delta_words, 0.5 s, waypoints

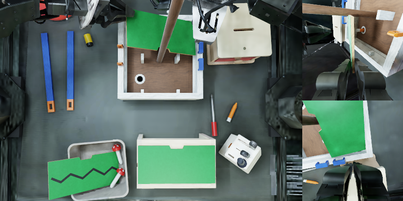R 135 523 204, 0 100 1, 19 -1 98, 0. L -38 536 228, 87 47 15, -47 88 -7, 5. Camera 701, 3 100 3, 100 -3 0

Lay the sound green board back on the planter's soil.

R left 4 down 18 tipaway 0 L left 1 down 12 near 2 tipaway 3 tipright 3 close 5
